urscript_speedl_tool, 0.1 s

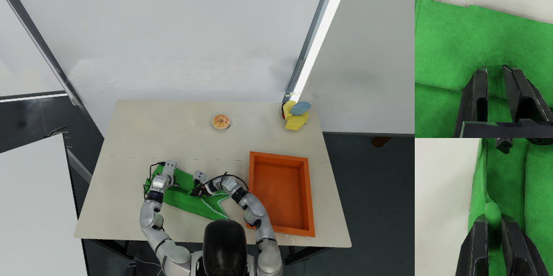R -63 1051 397, -79 61 -4, 25 39 88, 12. L -167 1100 490, 14 86 49, 96 0 -27, 15. Camera 1122, 0 84 55, 100 0 0

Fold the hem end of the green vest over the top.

speedl(in_tool([-0.033, 0.070, 0.045, -0.33, 0.04, -0.43]), a=5) # right
rq_move(255) # right
speedl(in_tool([0.030, -0.002, -0.128, -0.06, 0.35, 0.09]), a=5) # left
rq_move(142) # left
